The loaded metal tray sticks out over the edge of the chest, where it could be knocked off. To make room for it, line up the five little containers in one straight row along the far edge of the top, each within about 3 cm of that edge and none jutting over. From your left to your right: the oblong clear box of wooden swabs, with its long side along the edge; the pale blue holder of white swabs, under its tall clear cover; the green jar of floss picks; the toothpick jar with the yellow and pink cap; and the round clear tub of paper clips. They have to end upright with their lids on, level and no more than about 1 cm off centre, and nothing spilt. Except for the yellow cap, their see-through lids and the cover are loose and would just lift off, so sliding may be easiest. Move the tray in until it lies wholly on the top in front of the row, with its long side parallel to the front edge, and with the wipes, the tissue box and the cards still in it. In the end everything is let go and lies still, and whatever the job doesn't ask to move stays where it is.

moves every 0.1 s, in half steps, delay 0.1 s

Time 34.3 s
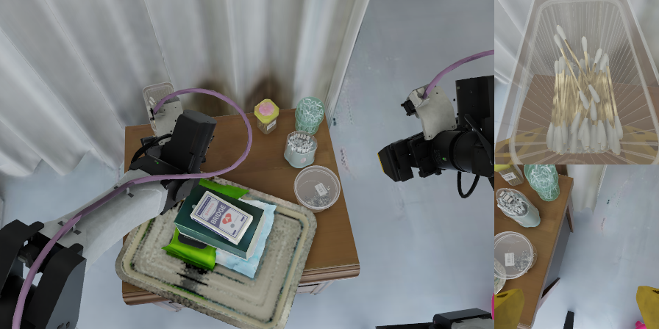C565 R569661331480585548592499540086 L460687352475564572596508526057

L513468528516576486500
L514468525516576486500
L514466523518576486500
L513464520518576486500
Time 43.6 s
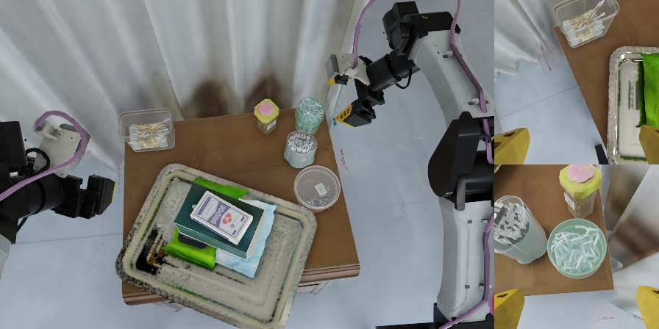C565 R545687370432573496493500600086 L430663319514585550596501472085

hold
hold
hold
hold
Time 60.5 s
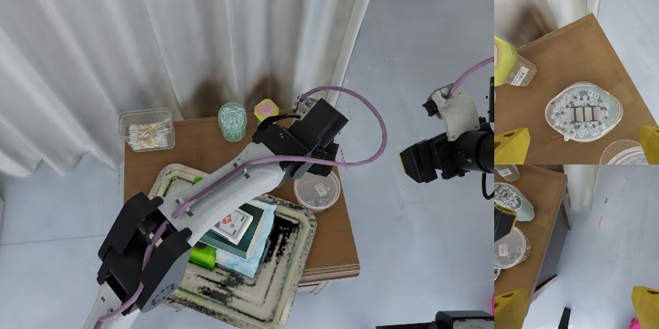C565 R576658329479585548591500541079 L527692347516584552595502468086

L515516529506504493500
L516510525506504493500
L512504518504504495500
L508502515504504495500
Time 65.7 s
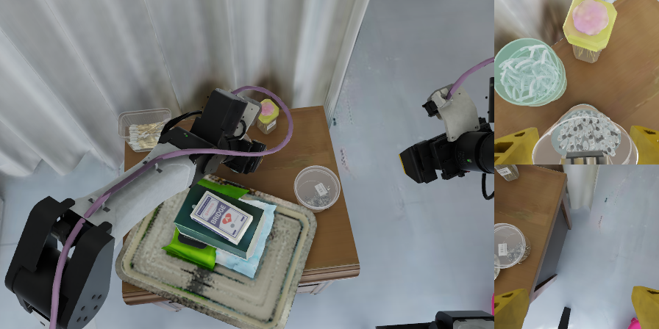C565 R576659329479585548591500541079 L495691350528583549586500449071

L480522488500556500500
L482522489500556500500
L480522488498556499500
L481524486496556501500
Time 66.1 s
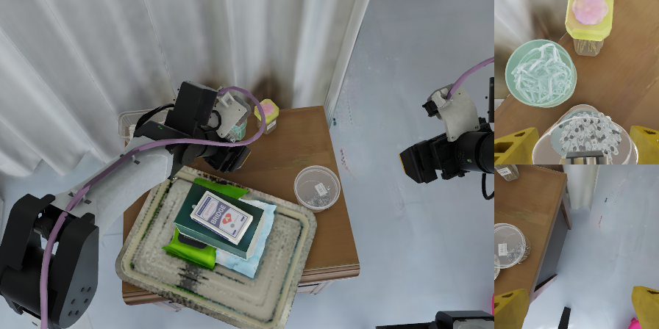C565 R576659329479585548591500541079 L490691351539582543573502431071

L481526486496558501500
L484526491496558501500
L486534492491558502500
L484542489489558501500
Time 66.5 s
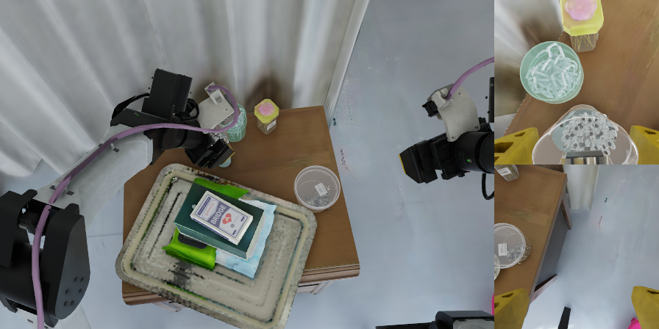C565 R576659329479585548591500541079 L484689353547581535555504417071

L481544486487556503500
L478544488487556501500
L478542490485556500500
L475542499485554500500
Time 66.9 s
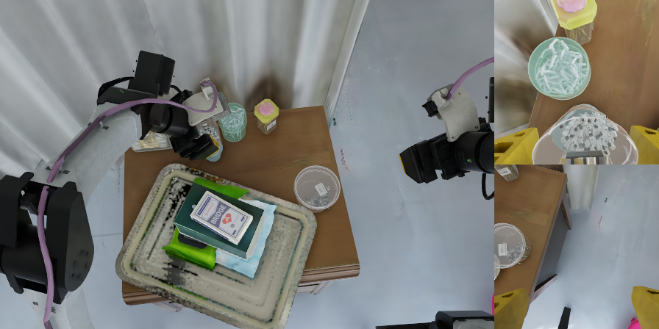C565 R576659329479585548591500541079 L480689356552582525534507406071

L474544505484552500500
L479544509482542497500
L483546508480532497500
L492552498478522496500
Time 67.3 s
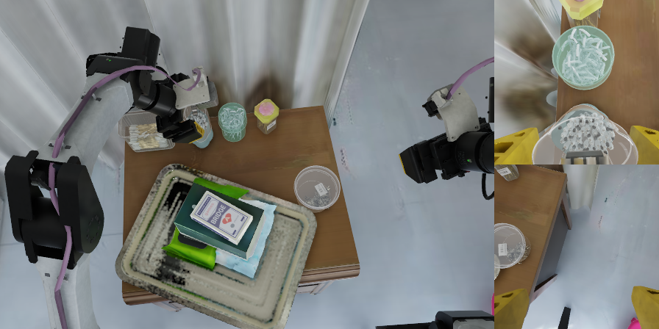C565 R576659329479585548591500541079 L474689365554582516515509402071

L498556491478516496500
L503554480477510494500
L505550476479508494500
L507544475479506492500
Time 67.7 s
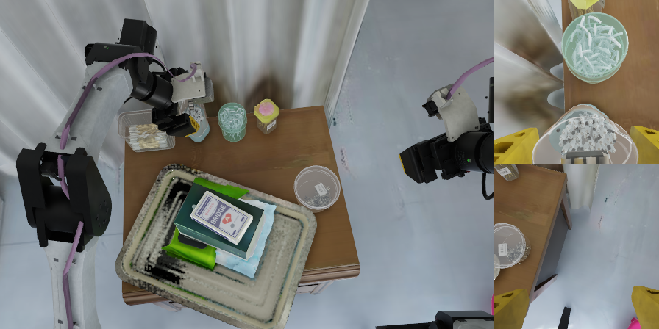C565 R576659329479585548591500541079 L473690368554583512508509401071

L508542477481504493500
L508542479481504493500
L508544479481504493500
L505540481483502495500
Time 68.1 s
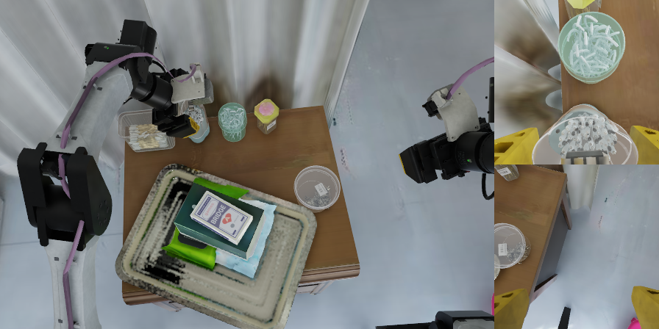C565 R576659329479585548591500541079 L473692367555583509507506400071

L504524487488502497500
L504506493
L503496497
hold
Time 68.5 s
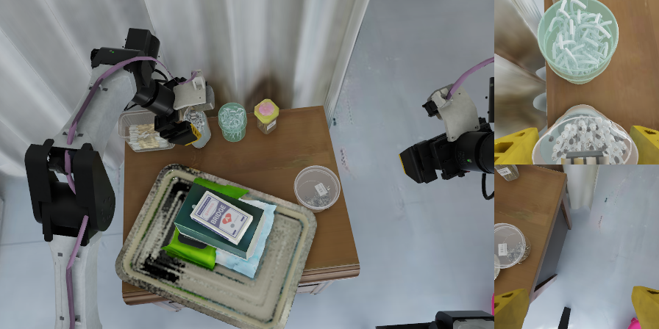C565 R576659329479585548591500541079 L474696365557582503506500400071

hold
hold
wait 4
L499500502502500501521
L499500502502500501521
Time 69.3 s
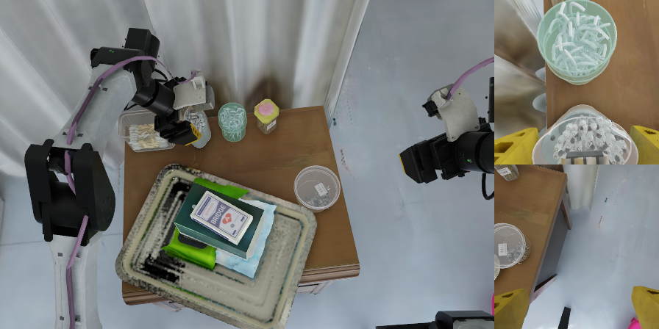C565 R576659329479585548591500541079 L474696365557582503506499400075

L499500502502500501513
hold
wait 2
R494504500502490501500 L490484499
R485510500504482501500 L480468497
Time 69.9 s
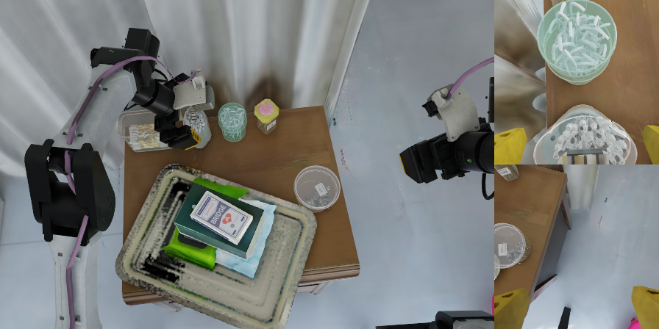C565 R576659329479585548591500541079 L474696365557582503506500400091

R471522500509464505506 L471448498
R458528503512448508506 L463434498
R447532504518436511505 L461432489500498500500
R442534507521428514500 L462438479496496501500
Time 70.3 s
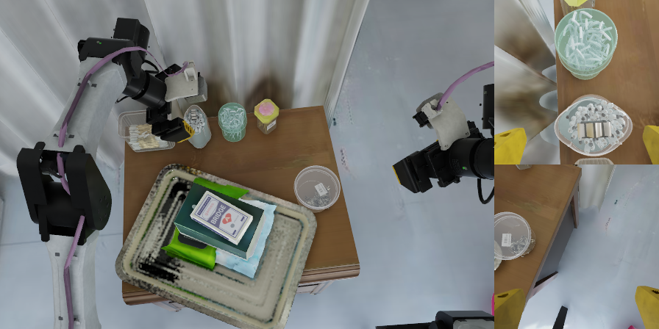C565 R573664327471585544584501554085 L470689367557582506507503400091

R436542507520422516500 L459448460494484500500
R435548509518420517500 L456440448496474501500
R432554506517418519500 L448434434500456500500
R431556502517416521500 L442430438508444502500
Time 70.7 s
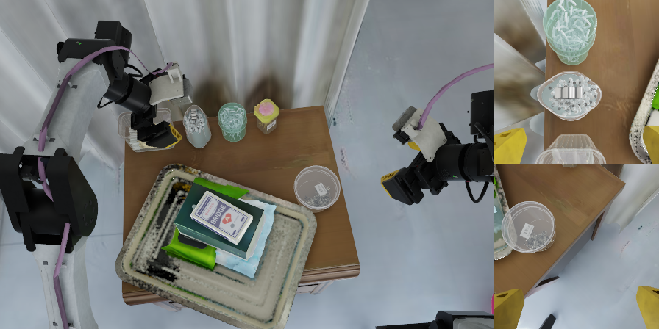C565 R566672327452580536561502579087 L464685359556582504514496401091

R430562497516416523505 L431436435509430505500
R431566495514416525506 L424440437509420507500
R434566492511422526505 L416446437509414507495
R435562488510426525500 L414448437507410506495
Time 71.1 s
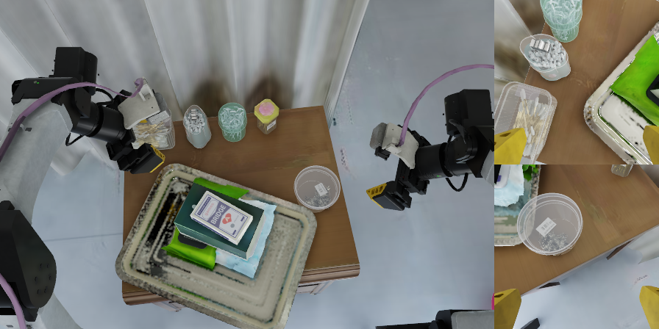C565 R558684328435574516528503596092 L454676343551583521544495410090

R446538493510440524500 L411450434504408507495
R455520496509452521500 L410452429502408507500
R469502493505468518500 L410456427501410504500
R478494490500480515500 L413462424499412504500
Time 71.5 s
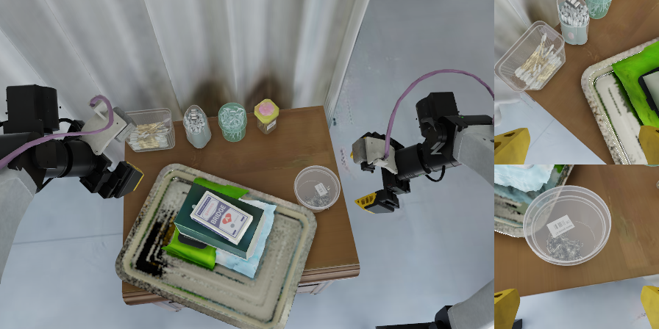C565 R552693328428569500500499600094 L442668329536584541577498436085

R483492485497488512500 L428472438497428503500
R485492487493492510500 L442484448495442503500
R487494488491494510500 L459498470493460502500
R487494488491496510500 L472506482493474502500
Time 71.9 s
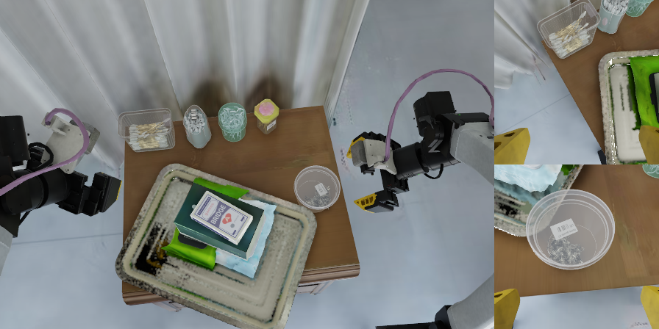C565 R552693328427568499495496600094 L434662321522583551592500461085

R489496489492498506500 L482506491495484503500
R492498492493498504500 L485504494499488504500
R495498495 L487502496499490504500
L487502496499492504500
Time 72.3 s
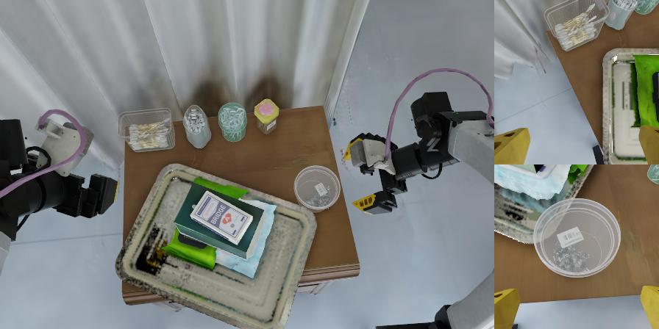C565 R550692327424565495493499600094 L432663319518585549595498469085

L488498497501494504500
L492498498
hold
hold
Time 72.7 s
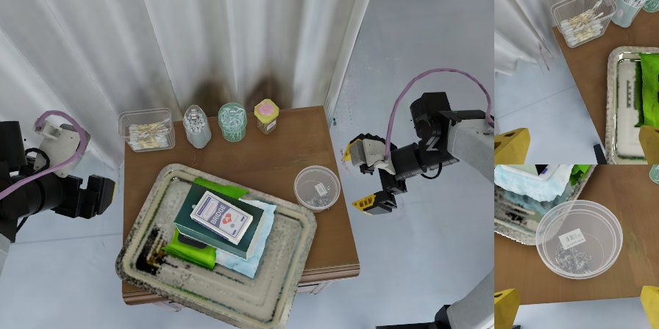C565 R550692327424565494493500600094 L430663318515585550596499472085

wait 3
R493518502
R485536502
R473556501
R466572495
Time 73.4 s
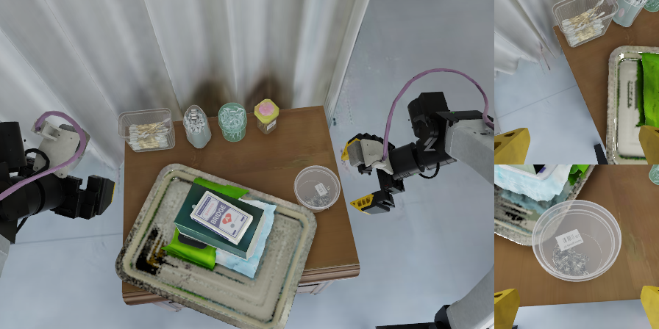C565 R548694327424565494492499600094 L430663318515585550596500472085

R463568498
R465558505502506501500
R469546508504506499500
R473538509504506499500
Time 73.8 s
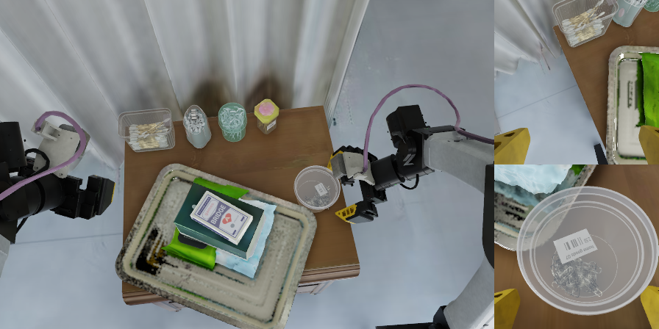C565 R543703325424565492491501600094 L430663318515585550596500472085

R477532508504506499500
R482530505
R491526504
R497520503
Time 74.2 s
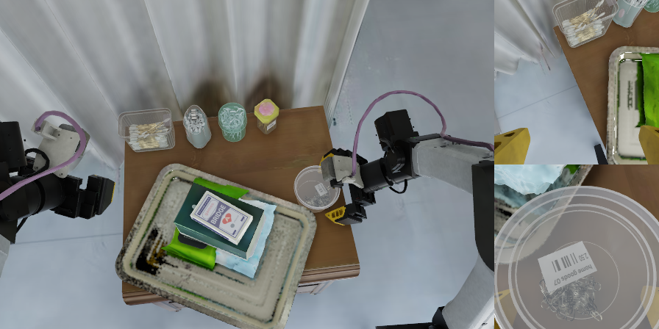C565 R539706326424564494492499600094 L430663318515585550596500472085

R501516502499504498495
R502514499499502498495
R503514497499502498491
R503512497499502498491
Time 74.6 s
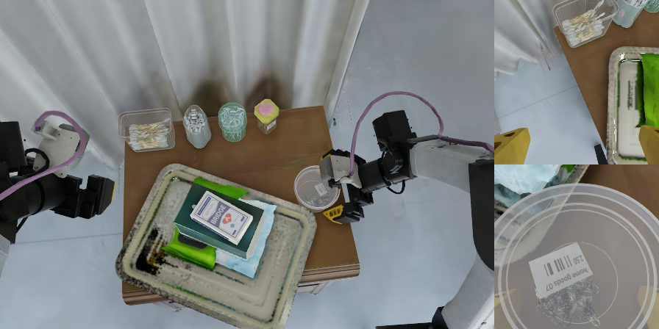C565 R538707326423564495492499600088 L430663318515585550596500472085

R503510497499502498491
R503508497499502498491
R502506499501502498491
R502504501501500498491
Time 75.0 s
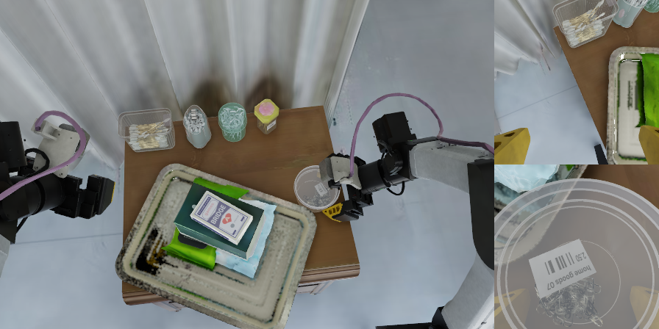C565 R538708326423564495493500600077 L430663318515585550596500472085

R502504499501500498495
R504504499501500498495
R504488499501500498495
R502472499501500498506
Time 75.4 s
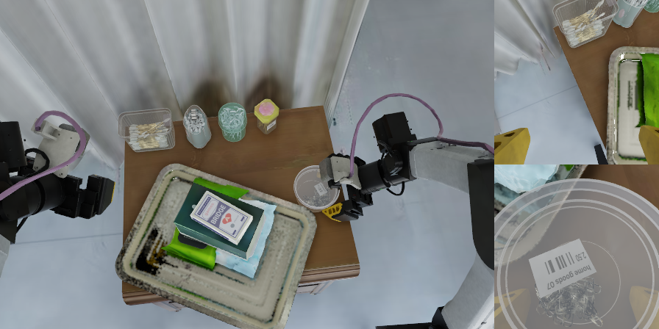C565 R538708326423564495493499600076 L430663318515585550596500472085

R502458499
R502446499
R500448500
R497452503
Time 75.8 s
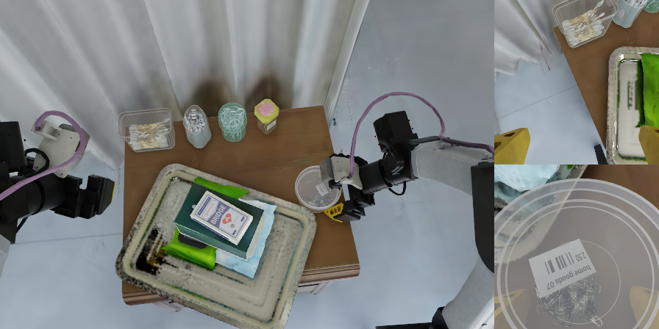C565 R539706325425566495493500600076 L430663318515585550596500472085

R495462503
R495464505
R495464505
R495464505
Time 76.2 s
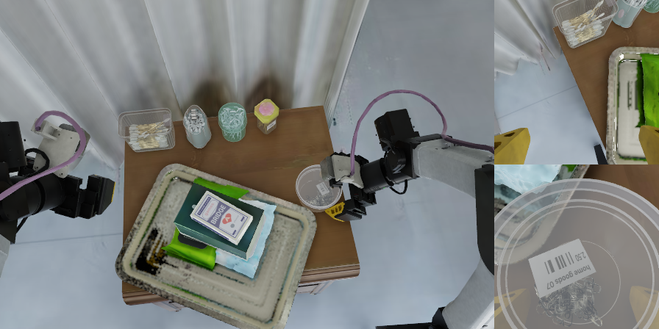C565 R539705325426567495494501600076 L430663318515585550596500472085

R495468505503500505500
R495476505503500505500
R495486505
R495494503
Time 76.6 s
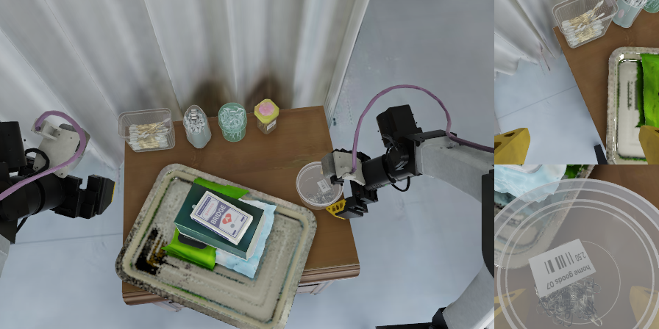C565 R539702326425566495494500600076 L430663318515585550596500472085

R497496503
R497498503
hold
hold
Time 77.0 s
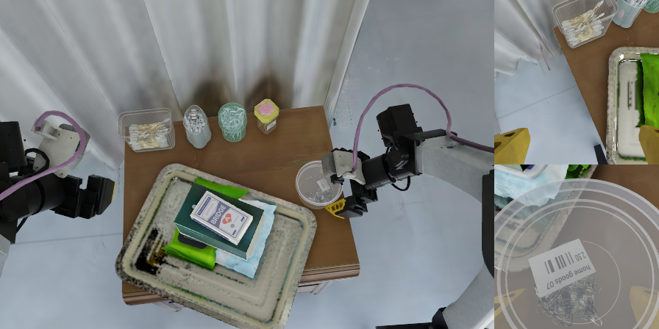C565 R539701326424565495493500600076 L430663318515585550596500472085

hold
hold
R499498512502504501500
R498494522502508501500
R497490534502514501500
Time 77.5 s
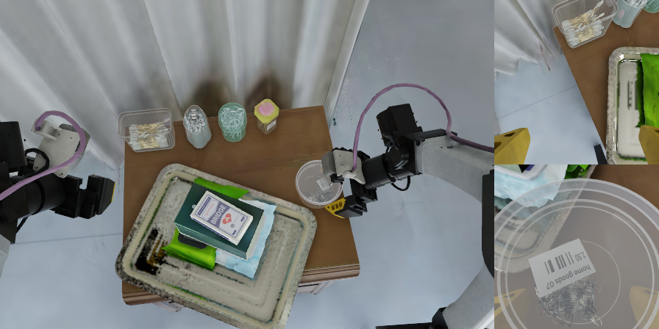C565 R539701326424565496494500600076 L430663318515585550596500472085

R496488543502520501500
R494488565502530501500
R495488584502540499500
R495490609502550499500
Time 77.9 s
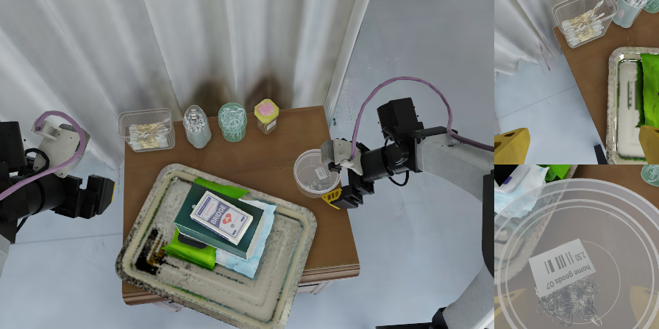C565 R537699332423564503504501600076 L430663318515585550596500472085

R494496625503558497500
R494506625501558496500
R496516619499558496500
R500522606499554496500
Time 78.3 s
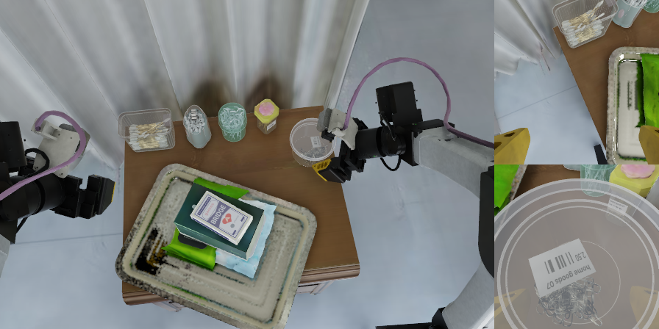C565 R535695348425563521528501596076 L430663318515585550596500472085

R502520598499550496500
R505526587502542494500
R505532578504538495500
R507544556504528495500
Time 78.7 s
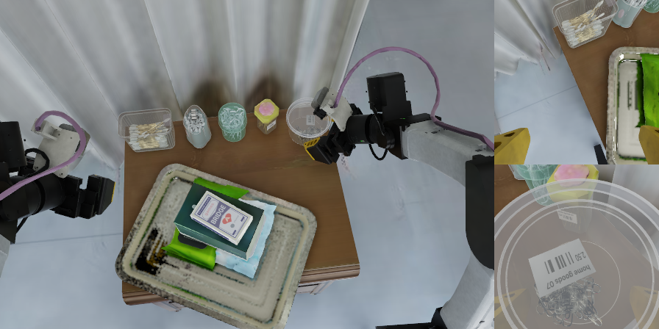C565 R534697359431564534547503588076 L430663318515585550596500472085

R508552540505520495500
R508548531505512495500
R508546523508510494500
R508544517506508493500
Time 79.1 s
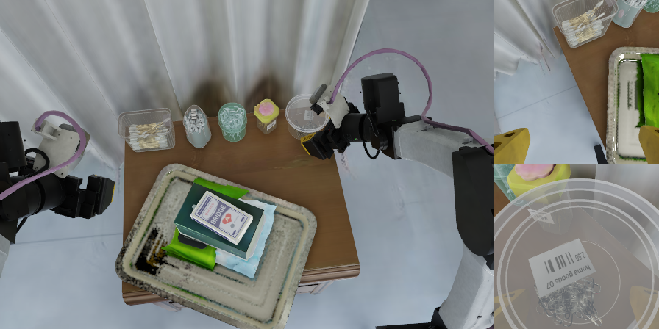C565 R534701363434564539553503585076 L430663318515585550596500472085

R509544513506506493500
R508540508504506495500
R509538507502506494500
R509534505502506494500
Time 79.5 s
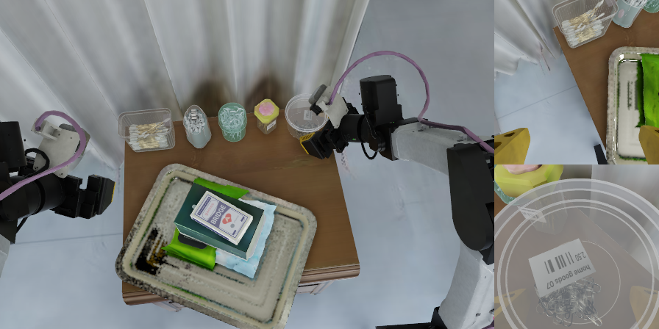C565 R534703365434563540554502584076 L430663318515585550596500472085

R509532505502506492500
R509532505502504492500
R510532503502504492500
R508530502502504494500
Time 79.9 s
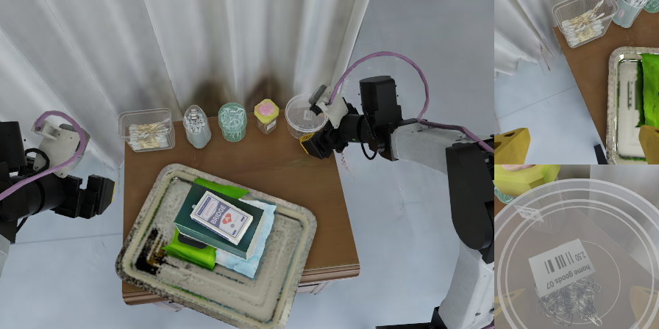C565 R535705365435564541554501584076 L430663318515585550596500472085

R506518502
R501504504
hold
hold
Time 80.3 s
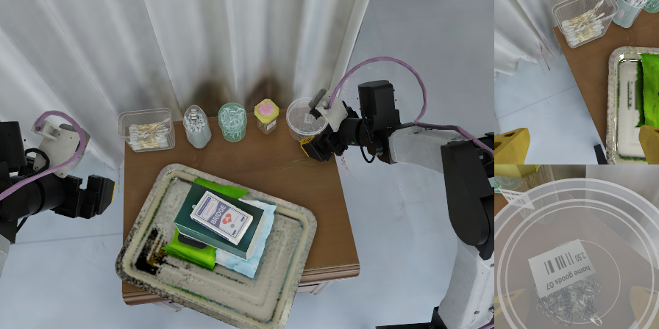C565 R535707365437565543556500583076 L430663318515585550596500472085

hold
hold
hold
R501502498498500499519
R501502498498500499519
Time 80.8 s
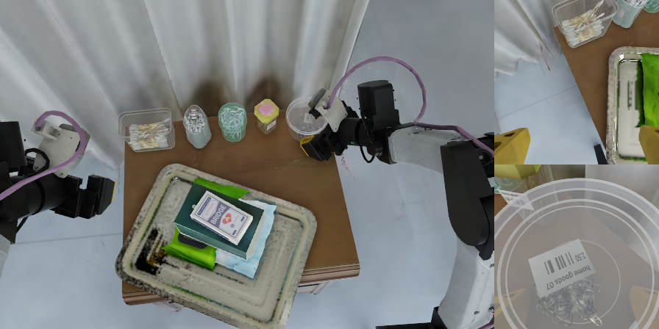C565 R535707365437565543556499583080 L430663318515585550596500472085

R501502498498500499512
hold
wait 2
R515488492
R527476487
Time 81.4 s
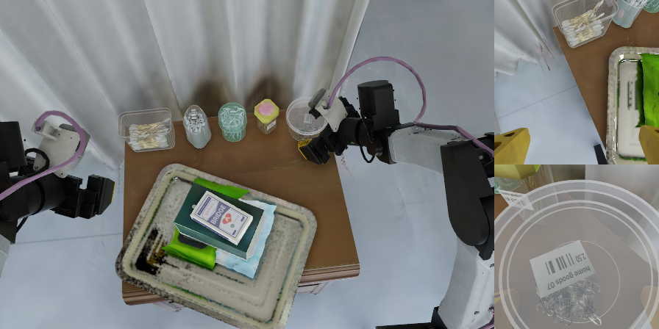C565 R535707365437565543556499583094 L430663318515585550596500472085

R539460478
R544440475
R544420477505500504500
R540416476507498504500
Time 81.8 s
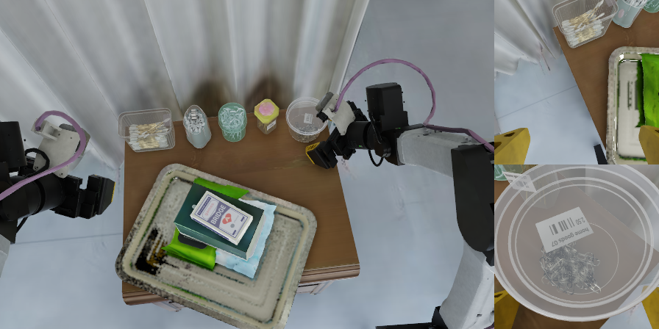C565 R540706362438567541557501582094 L430663318515585550596500472085

R526430445499510498495
R513444416492524492495
R498458394483542485491
R487466390478558481492
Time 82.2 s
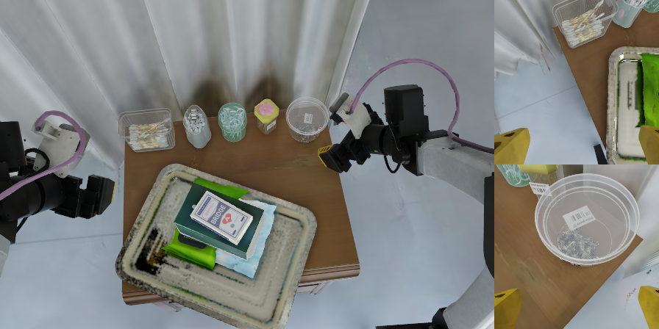C565 R545698356441568544560500580090 L430663318515585550596500472085

R490476393471570486491
R500486394463580492491
R511492393457586496491 L512522503488504497495
R514496390454588500491 L523546506477506492495
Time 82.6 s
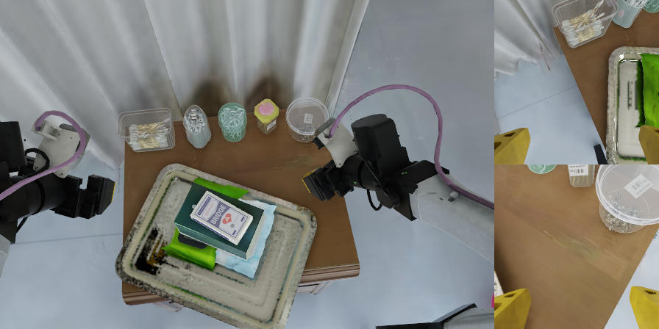C565 R537693336456577546575503566076 L430663318515585550596500472085

R513496387455586504491 L540588511457512484491
R513496385457584507491 L555614511441516480491
R513494385457582511491 L562624509439518475491
R513490387461582514491 L563620505443518472491
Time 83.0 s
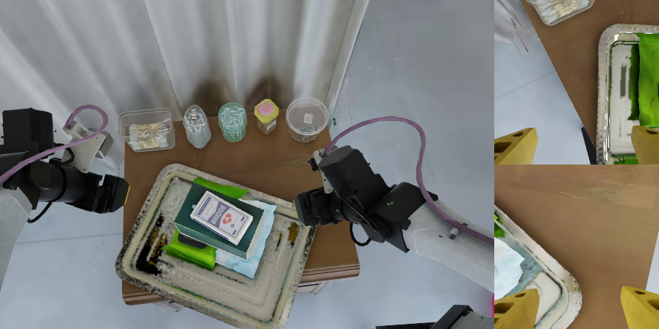C565 R533692316471588539593517531061 L435680321524594526593485468072

R509488386462580518491 L551588497463512475491
R505488385463580521491 L541558495481508480491
R501502392467576522491 L527520499497506487491
R498518402471574521491 L518506497500504492491
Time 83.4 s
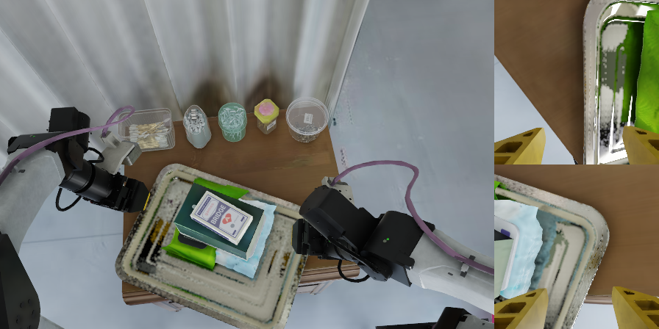C565 R529691297473592529596529498048 L442696321534594505589469467058

R500534442482558514491 L512502495498502493491
R500540479490544507494 L508502492497502495491
R500522508498532506500 L507502491495502496491
R500510516503522505500 L507502490495502496491
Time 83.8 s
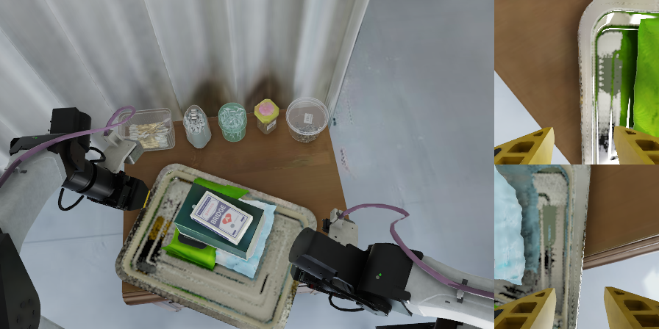C565 R528696285475594523591531473037 L443696322536593506588468466045

R501496517507514504500 L505502491494502498493
R504494514508510502500 L505502491
R509496513506508500500 L502502492
R509496511506506500500 L501500496
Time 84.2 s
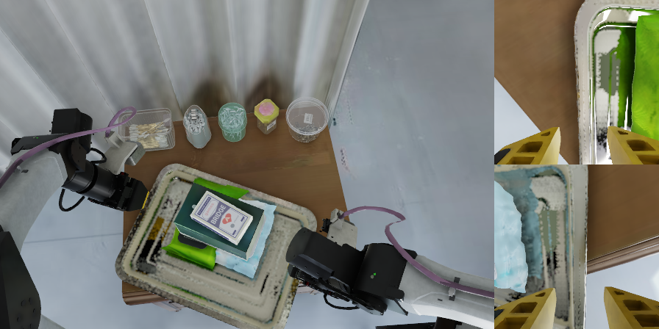C565 R527697286474594524589533468037 L444697321537593505588466466036

R508496508504504499500
R506494508
R503494505
R501494502 L499498504
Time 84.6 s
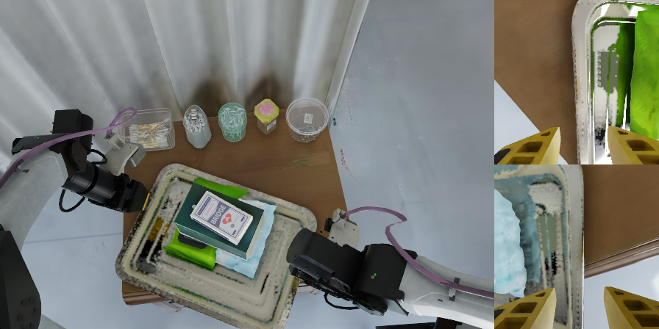C565 R528697286475593526589533467037 L444697320537593503588466466036

L499498504
L499498504
L499496504
L499498504
L499498504
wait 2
R494514498 L505514497
R488528499 L510528494
R483546501 L515546492
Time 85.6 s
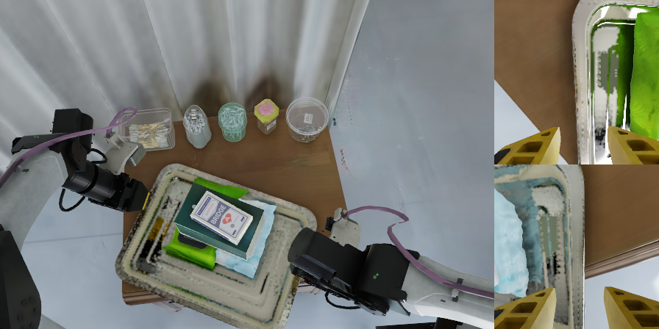C565 R528697287475593527588533467037 L444697321537593504587466465036

R480558505 L516558486
R476554506 L515558490
R471546507 L514552496
R474528505502500507500 L508534502504494501500
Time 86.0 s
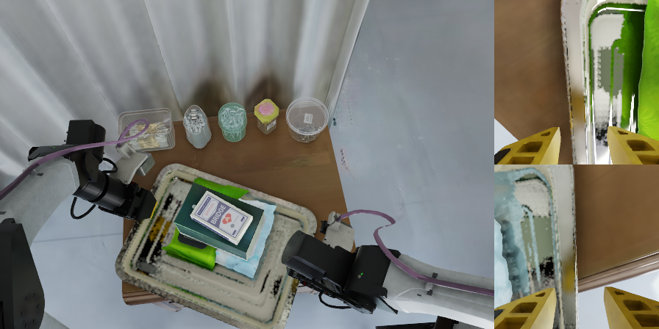C565 R527705287478594526589531466037 L447704318538593502587466464036

R481518503503500505500 L503520503502494501500
R485508500503500505491 L499510502502494501491
R490508499501500502491 L498508499500496500491
R495510496500498500482 L499508496500496500482
